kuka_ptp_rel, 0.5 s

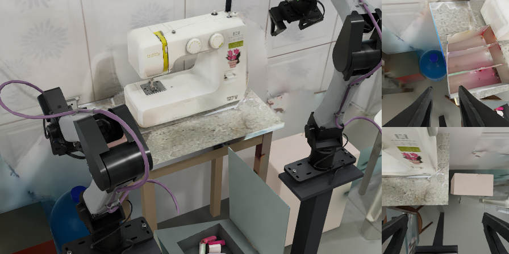R joints -14 74 90 -79 -6 -12, 272 -346 315, 47 0 -89, -1 -100 0, 90. L joints 7 57 27 -17 18 9, 281 285 127, 68 -22 -70, -20 -97 11, 32. Camera -711 441 903, 71 -35 -61, -44 -90 0

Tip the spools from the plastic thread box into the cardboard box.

L: PTP_REL {A1 0.12, A2 -0.11, A3 0.06, A4 -0.30, A5 0.06, A6 0.04}
L: GRIP(33.1)
